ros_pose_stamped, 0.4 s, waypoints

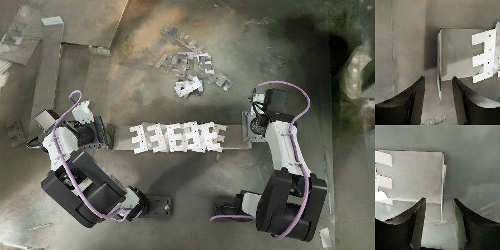R 245 -200 43, 27 9 -96, 4 -100 -8, 40. L 220 306 42, 45 -27 -85, 9 -93 34, 40. Camera 3 21 890, 31 0 -95, 2 -100 1
right_pose: {position: {x: 0.2447, y: -0.1999, z: 0.0427}, orientation: {x: -0.989, y: -0.015, z: -0.139, w: 0.043}}
right_gripper: {position: 0.0400}
left_pose: {position: {x: 0.2202, y: 0.3058, z: 0.0424}, orientation: {x: 0.959, y: 0.085, z: 0.220, w: 0.160}}
left_gripper: {position: 0.0399}

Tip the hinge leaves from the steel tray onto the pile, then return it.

right_pose: {position: {x: 0.2512, y: -0.2026, z: 0.0227}, orientation: {x: -0.987, y: -0.019, z: -0.152, w: 0.039}}
right_gripper: {position: 0.0355}
left_pose: {position: {x: 0.2270, y: 0.3002, z: 0.0217}, orientation: {x: 0.959, y: 0.090, z: 0.223, w: 0.151}}
left_gripper: {position: 0.0395}
